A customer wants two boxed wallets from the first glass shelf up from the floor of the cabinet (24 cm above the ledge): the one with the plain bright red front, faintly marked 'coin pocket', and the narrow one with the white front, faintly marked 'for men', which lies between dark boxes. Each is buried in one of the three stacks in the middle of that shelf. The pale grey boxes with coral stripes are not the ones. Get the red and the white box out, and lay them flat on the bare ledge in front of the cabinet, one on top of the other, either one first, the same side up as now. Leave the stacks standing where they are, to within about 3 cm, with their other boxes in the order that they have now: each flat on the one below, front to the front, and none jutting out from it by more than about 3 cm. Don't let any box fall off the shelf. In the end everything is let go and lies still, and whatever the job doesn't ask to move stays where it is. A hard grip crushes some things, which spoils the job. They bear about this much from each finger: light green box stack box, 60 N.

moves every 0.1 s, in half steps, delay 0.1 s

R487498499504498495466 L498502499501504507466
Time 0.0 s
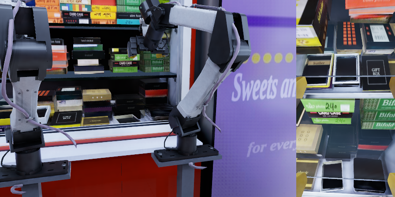C511 R498508498476554580596500528094 L392510469480555581597500524094

R476498496509494489466 L499506497502506514466
R454494495518490480482 L497512497504512526482
R442492498526490470500 L495510496508518536500
R434486501533492466500 L493504497512522547500
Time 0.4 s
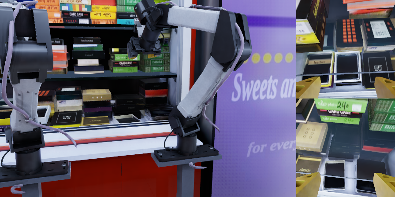C511 R492509495474553580594494535060 L392514468480555581598505520061

R437482505538494464500 L492498499513524550500
R440476506540496465500 L493496501514526552500
R443474505542496466500 L494494504516528553500
R441472504542494466500 L495496502516528553500
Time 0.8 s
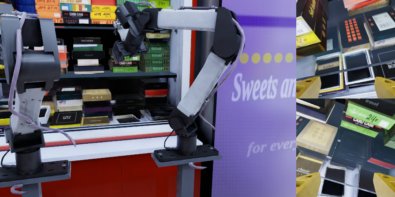C511 R478509493473546585586472542060 L391517466477549584596526512060

R439472504542494466500 L497494503515530555500
R436472502542492466500 L498492504515530555500
R434472501542492466500 L500492504515532555500
R432472500542492466500 L501492503515532555500
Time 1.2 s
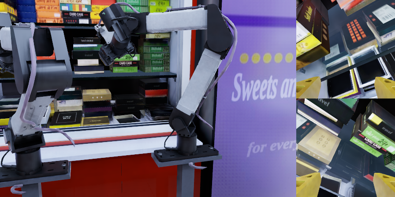C511 R466508492472535589575450543060 L389520465476540588588547503060

R430472499540490465500 L504492502515532555500
R429472497540490465500 L505492502515532555500
R427472496539490467500 L507494503515532555500
R426470493539488467500 L506494501515532555500
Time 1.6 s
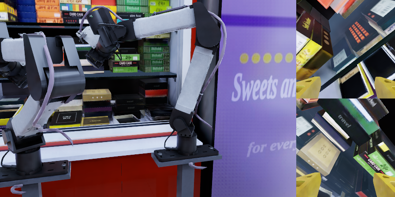C511 R454507491470525592559429539060 L388522464478531593575566495060

R426470493539488467500 L507496499512532556500
R424468493539488467500 L507496499514534557500
R423466492538488469500 L512496499514534557500
R421462491537486471500 L512500499512534556500
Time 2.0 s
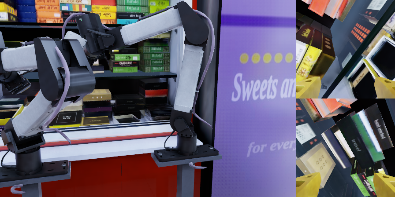C511 R441507490465516592540413530060 L387525463483522596556582491060

R421454491538486473500 L512500499512534556500
R419448490537484475500 L510502498511534553500
R422450489535484476500 L511504496510532551500
R440456488528486482500 L512500499510526542500
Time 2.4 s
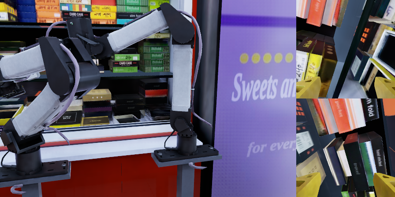C511 R429506489460508591520404518060 L386527462490516598533594488060

R448462490524488485500 L514500498508524536500
R452464490521488487500 L514500498508520532500
R452468490519488491500 L511502496506518527500
R457472489517490492500 L508506497505516522500
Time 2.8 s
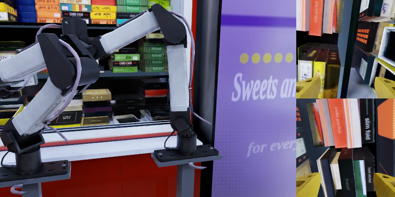C511 R422504488455503589509401508060 L387527462497512599515598489060

R463476490514492493500 L508506497505514518500
R473476492510494498500 L508506497504510511500
R475476493509494500500 L508504497502510510500
R475476493509494500500 L506502496502510510500
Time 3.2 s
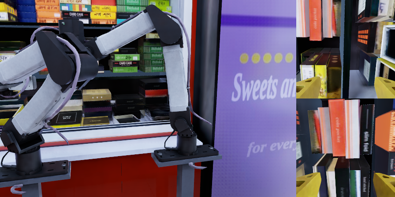C511 R418503487452501588502400502060 L387528462500510600506599490060

R471478491510494498500 L504506495502508510500
R469480491508492497500 L506506496502508510500
R475482493507494499500 L508504497503508508500
R481482494504494502500 L505504498501506503500
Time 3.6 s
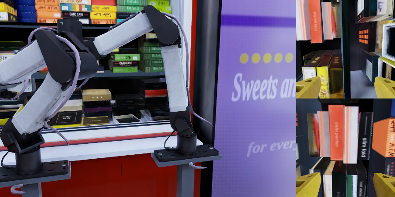C511 R416503487451500587499400499060 L387528462502509600500600491060

R485484495 L505506498
R487484494 L505506498
R487484494 L505504498
R488484497 L505504498
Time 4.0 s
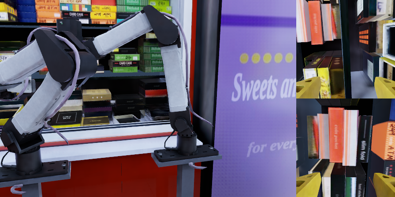C511 R415502487450500586498400498060 L387528462503509600498600491060

R488484497 L505504498
R489484495 L505504498
R488486497 L505504498
R488486497 L503504497
R489486495 L503504499
R488486497 L503504499
R488486497 L503506499
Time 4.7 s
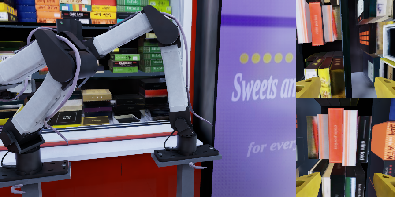C511 R415502487449500586498400498060 L387528461504508600498600492060

R489486495 L500506500
R489486495 L500506500
R489486495 L500504500
R488486497
R489486495
R491488496
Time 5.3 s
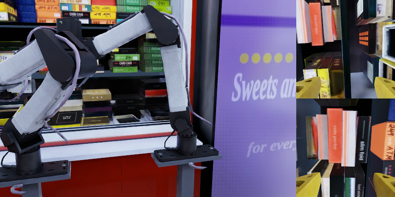C511 R414502487449499586499400498060 L387528461504509600499600491060

R493492497
R493494497
R493492497
R493492497
R493492497
R493492497
R493492497
R493494497
R495498498
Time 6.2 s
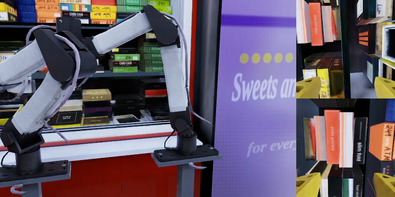C511 R414501486449498586500400498060 L387528461504509600499600491060

hold
hold
hold
hold
R495498506502502501526
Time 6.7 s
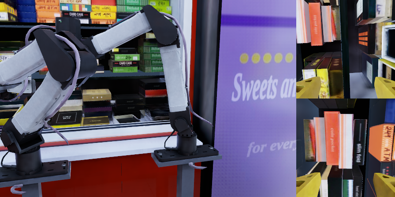C511 R413501486449498586500400498060 L387529461504509600499600491060

R492498514504502502526
R482494529505502504513
R476492544505504504500
R470488557506504505500
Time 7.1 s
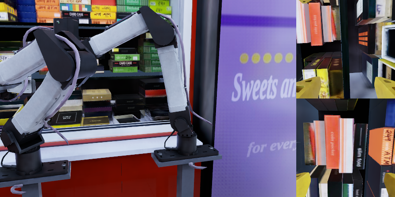C511 R410501487448497586500400497086 L387529461504509600499600491060

R471486564506506505500
R475484561505504504500
R476480555
R480480550
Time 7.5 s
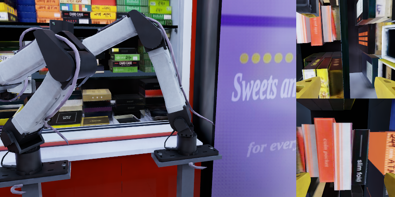C511 R405499495450494587502400494086 L387529461504509600499600491060

R483486547
R491500535
R493500534
R497500531
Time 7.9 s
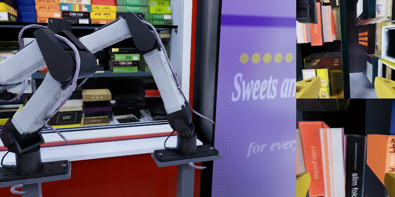C511 R401497501450493586503400493085 L387529461504509600499600491060

R496500533
R499500532
R501502531
R500504529
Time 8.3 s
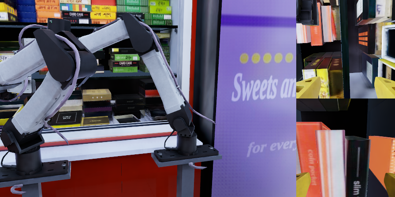C511 R400497504450493586502400493085 L387529461504509600500600491060

R501504527
R502504525
R502506525
R504506521
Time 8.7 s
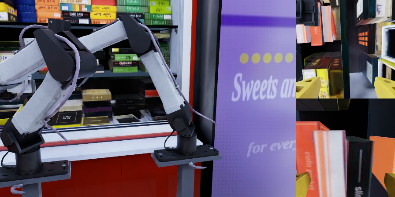C511 R399497506450493586503400493085 L387529461504509600500600491060

R505506518
R506506516500502500460
R507506514500502500460
R507506514500502500476
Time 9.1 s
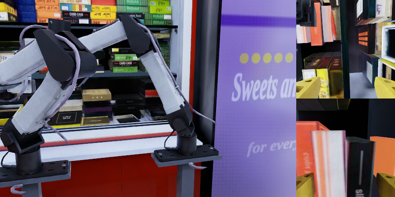C511 R399497507450493586503400493061 L387529461504509600500600491060

R507506514500504500486
R507506514500504500486
R507506514500504500486
R507506514
R507506514
R507506514
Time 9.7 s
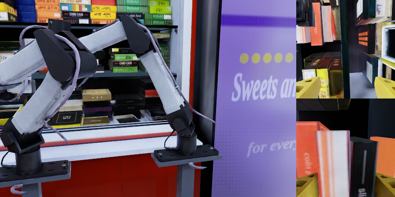C511 R399497507450492586503400493057 L387529461504509600500600491060

R508504512
R507504510
R504504506
R503504503
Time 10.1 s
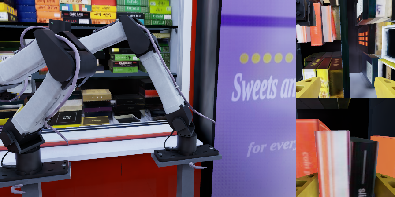C511 R399497508450492586503400492057 L387529461504509600500600491060

R503504503
R503504503
R503504503
R503504503
R503504503
R503504503
R503504503
R504504502
R502504501
R502504501
R502504501
R502504501
R502504501
R502504501
R502504501
R502504501
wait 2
R502500501
R501494498
R501482498504500502490
R500472496505500502490
R502460490509500504490
R503448484510500507490
R509446456510500507490
R514444430512498508490
R522446407512498508490
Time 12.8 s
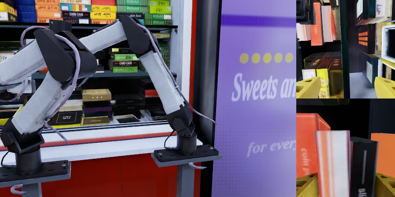C511 R400497508453492588502400492057 L387529461504509600500600491060

R525448384510494507490
R526446389510492507490
R528448392507492508490
R533448397509494509490
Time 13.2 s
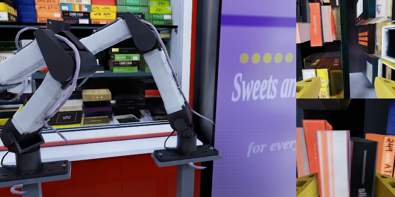C511 R402498495453491588501400490057 L387529461504509600500600491060

R533448407507496510490
R550448413507494510490
R566446420509494510490
R564442441508494512490
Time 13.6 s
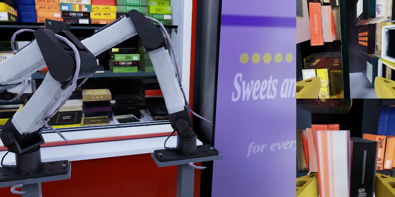C511 R406500483452492587499401490057 L387529461504509600500600491060

R575432459508496517490
R587428473508496521490
R594432476506494520490
R600426483507494523490 L502492501
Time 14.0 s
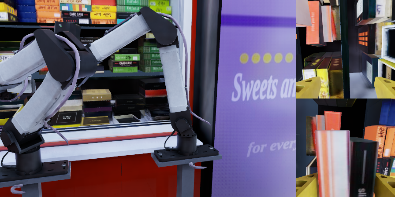C511 R417502479453493588495401489057 L387529461504509600500600491060

R597424489506492525490 L504484502
R595430492507492523490 L505478504
R594436500506492520490 L507458508502500501500
R591440503506492520490 L509436510
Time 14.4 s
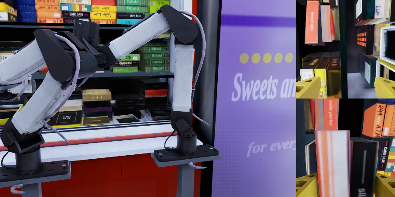C511 R432500480455492589497401489057 L388529461505510599502600490060

R589446502507490518490 L512422512
R587452502506490516490 L511420514
R583458500507488514490 L511424514503498499500
R581460501507488514490 L511426516
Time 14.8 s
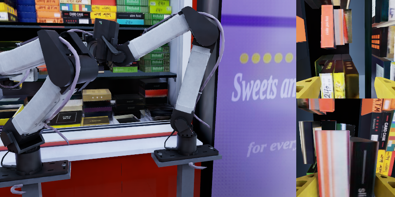C511 R448498484459491591499401489057 L390518463506508600499600493060

R579462500507486514490 L512432523
R579464500506486511490 L510440531
R577466499506486511490 L508448536498494499500
R575468499507486510490 L501462547496492498500
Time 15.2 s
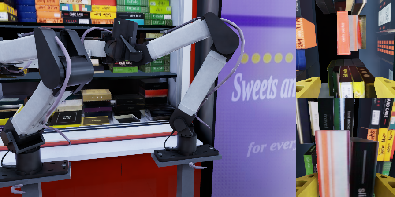C511 R463497488461490592501401489057 L394508467508506599499600494060

R571474499507484510490 L500468555498490499500
R569478498506484507490 L498474558497490501500
R565478496506484507490 L491476559501488503500
R555478494506482505490 L486472555504488506500
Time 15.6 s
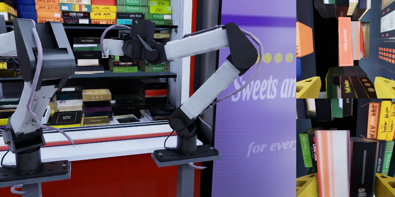C511 R479497491465489593502401489057 L396507476510510599502599489060

R543478491508480506490 L485470548507488508500
R527480488506480505490 L485466537509488510500
R510480483508478506490 L488460532512490512500
R500476480508478506490 L490458533512492512500
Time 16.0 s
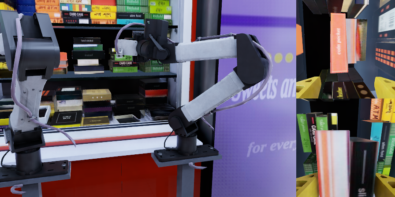C511 R489498494466491594501400491057 L395510483508514599504599485060

R498472479510480507490 L490464533511494509500
R500466480511482509490 L491466529511496509500
R501462478513484510490 L493464525513496510500
R501460478514484513490 L495460520513496510500
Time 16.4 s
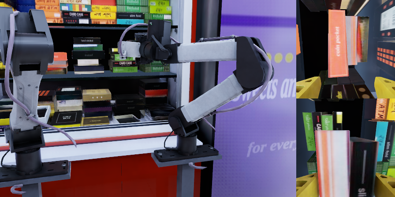C511 R491500495464493593500400493057 L394511487506515599504599485060

R496458479515484511490 L495458520514496508500
R495458478515486511490 L495460520514496508500
R491458476515486511490 L495462522512498508500
R491456476515486511490 L497462516511498509500
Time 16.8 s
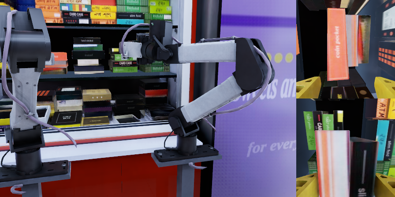C511 R492500495463494593500400493057 L394511490506514599504599485060

R491456476515486511490 L497458512511498509500
R493456477515488511490 L499456506513498510500
R493454477516488514490 L499458506513498510500
R493454477516488514490 L499460506511498509500
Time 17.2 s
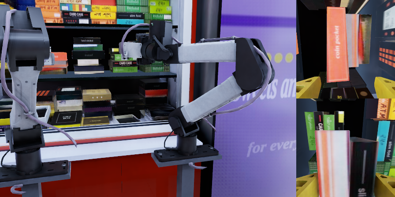C511 R492500495462494593499400494056 L394511490505514599504599485060

R493454477516488514490 L499462506512498508500
R495452478516488514490 L499462506512498508500
R495452478516488514490 L499462506512498508500
R495452478517488512490 L499464506510498507500
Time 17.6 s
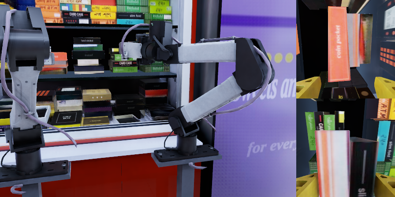C511 R492500495462494593499400494056 L394510491505514599503599486060

R493452477517488512490 L502466505509498509500
R493452477517488512490 L502466505509498509500
R493452477517488512490 L502466505509500509500
R493452477517488512490 L500466504510498507500
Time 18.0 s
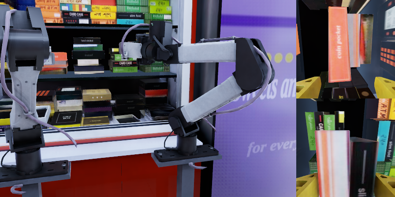C511 R492500495462494593500400494056 L394510491505514599503599486060

R493452477517488512490 L500466504510500507500
R496454480515490511490 L500466504510498507500
R496460485513492510490 L500466504509500509500
R498470490510494507490 L500466504509498509500
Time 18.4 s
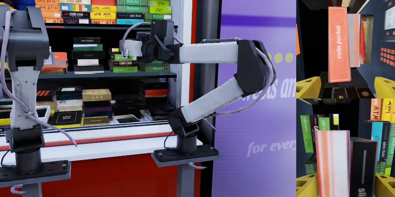C511 R492498493460490591503400491056 L394510491505514599503599486060

R498478495507496503490 L500466504510500507500
R498480495507498503490 L500466504509498509500
R500480496507498503490 L500466504509500509500
R502480496507500503490 L500466504510500507500
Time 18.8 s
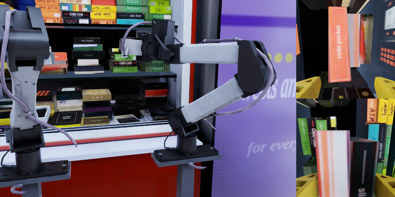C511 R491497493459489590504401490056 L394510491505514599503599486060

R502482496505500502490 L500466504510500507500
R502482496505500502490 L500466504509500509500
R502482496505500502490 L500466504509500509500
R502482496505500502490 L500466504510500507500
R502482496505500502490 L502464510509494509516
R502482496505500502490 L505464513511490509516
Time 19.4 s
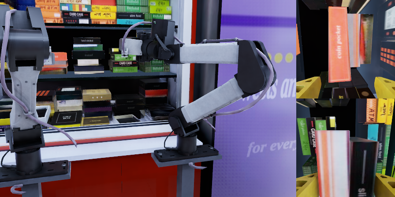C511 R491497493459489590504401489056 L394510491505514599503599486064

R502482496505500504490 L508462526514478508509
R502484496505500504490 L508460532516466509500
R502486496 L503460537516456509500
R501488498 L492464538516450507500
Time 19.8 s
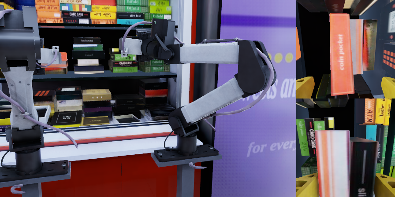C511 R491496493458488590504401488056 L398509495499513599502599487076

R503490499 L477468538515452507500
R503492499 L468470536513460506500
R503492499 L466462533515470505500
R503492499 L472448529517480506500
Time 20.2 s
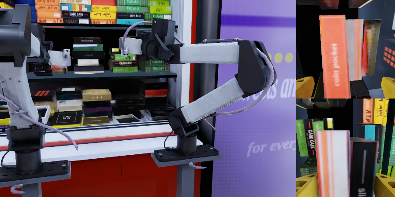C511 R491496492458487590505401488056 L399512501483514598502599486076

R503492499 L482438525520488505500
R503492499 L490442522520492505500
R503492499 L495446522518496504500
R503492499 L496448523517496506500
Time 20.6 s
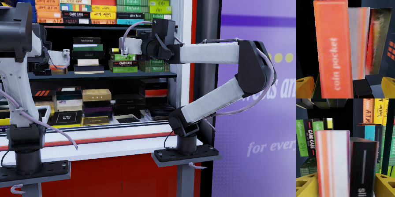C511 R491495492458487590505401488056 L396512504477513597502599487076

R502494501 L497448521515498505500
R502494501 L498448519517498506500
R502494501 L499448517517498506500
R502496501 L498450514515498505500
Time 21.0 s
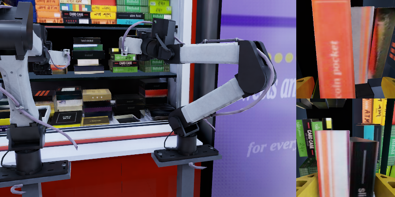C511 R491495492458486590505401487056 L395511507477513596502599487076

R502496501 L500450511515498505500
R502496501 L500448509515498505460
L501452507515498505460
L501452507515498505465
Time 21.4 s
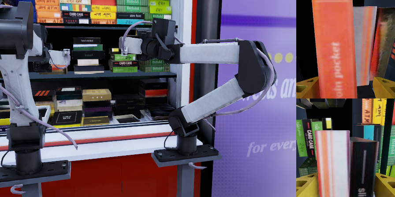C511 R491495492458486590505401487056 L395510507477512597502599488047

R502496501 L500464504512498503484
L500464504512498503485
R502496501 L500464504512498503485
L502466505511498505485
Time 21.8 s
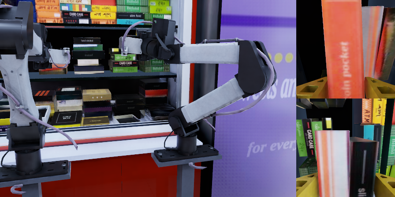C511 R491495492458486590505401487056 L395510508477511597502599489037

L502466505511498505490
L500466504511498505490
L502466505511498505490
L500466504511498505490
L500466504511498505490
L500466504511498505490
L500466504511498505490
L500466504511498505490
L502466505511498505490
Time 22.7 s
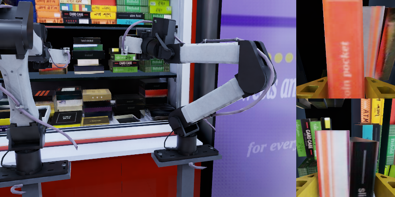C511 R491494492458486590506401487056 L395509508477510597502599490037

L500468504509498504490
L501468503509498504490
L499470502509498504490
L499470502509500504490
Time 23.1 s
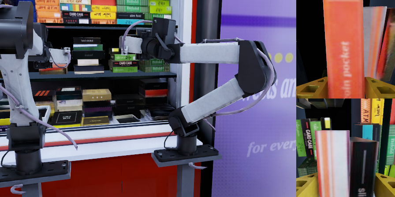C511 R491494492458486590506401487056 L395509508476510597502599490036

L499470502509500504490
L499470502510500502490
L500470500510500502490
L500470500510500502490
L500470500510500502490
L500470500510500502490
L500470500510500502490
L500470500510500502490
L500474500507500503490
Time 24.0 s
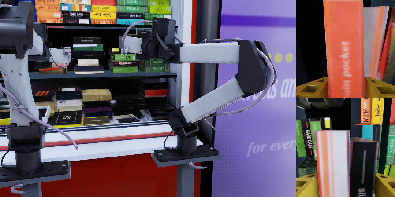C511 R491494492458486590506401487056 L395508508476509597501600491036

L500482500
L500490500
L501494498
L501494498
